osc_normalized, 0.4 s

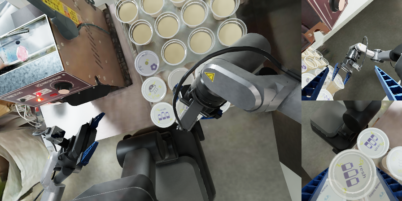R 160 -274 135, -32 38 -87, 77 64 0, 96. L 192 -6 267, 36 -86 36, -67 3 74, 101. Camera 227 -278 719, 0 21 -98, -30 -93 -20

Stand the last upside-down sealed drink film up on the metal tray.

[-0.005, -0.001, -0.230, 0.000, 0.000, 0.000, -0.11, 0.000, 0.000, 0.000, 0.000, 0.000, 0.000, -1.00]
